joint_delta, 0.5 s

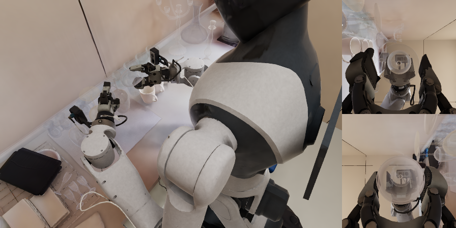R joints -84 -80 65 -126 8 29 13, 428 23 288, 74 67 0, 0 0 -100, 69. L joints 90 -68 -94 -121 -25 20 -38, 435 137 288, 67 -74 -1, 1 0 100, 68. Camera -59 395 815, 38 -48 -79, -79 -62 0

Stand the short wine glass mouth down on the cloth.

R500500500500500500500528 L500500500500500500500476
